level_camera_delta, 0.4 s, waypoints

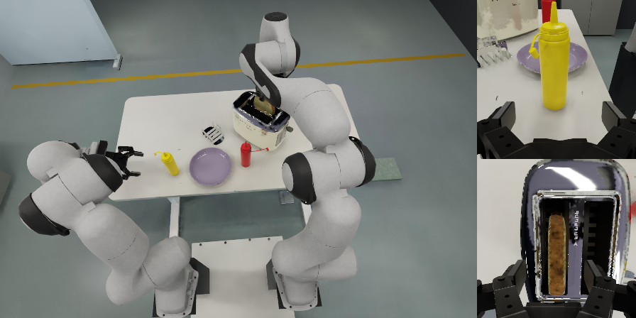R 101 778 732, 0 100 1, -62 0 -79, 58. L -437 932 486, 93 37 5, 6 -1 -100, 85. Camera 1036, -2 88 48, 100 2 0

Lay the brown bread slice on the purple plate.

R498546499499501500498 L500500500500500500500
